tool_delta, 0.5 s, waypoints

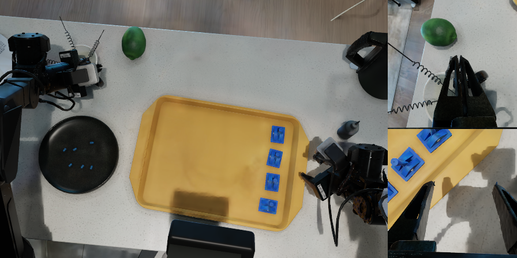R 288 1029 181, -31 84 44, 83 2 55, 59. L -224 961 410, 62 63 47, 16 48 -86, 2. Camera 1118, 0 96 26, 100 0 0

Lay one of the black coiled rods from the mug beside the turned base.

R475637513500564498501 L505501498500499499498
